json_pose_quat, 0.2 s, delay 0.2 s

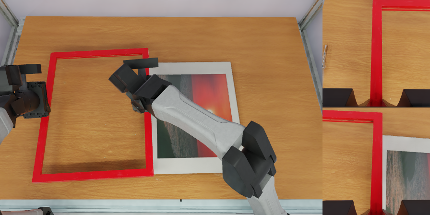R 357 38 89, 56 1 -83, 8 -100 4, 18. L 337 354 82, 54 1 -84, 6 -100 2, 18. Camera 18 5 843, 40 -1 -92, 0 -100 2
{"right": {"position": [0.357, 0.038, 0.089], "rotation": [0.009, 0.955, 0.044, 0.292], "gripper": 0.018}, "left": {"position": [0.337, 0.354, 0.082], "rotation": [0.003, 0.959, 0.030, 0.282], "gripper": 0.018}}

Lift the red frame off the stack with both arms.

{"right": {"position": [0.354, 0.105, 0.071], "rotation": [-0.004, 0.955, 0.029, 0.295], "gripper": 0.000}, "left": {"position": [0.331, 0.419, 0.071], "rotation": [-0.010, 0.957, 0.027, 0.290], "gripper": 0.000}}
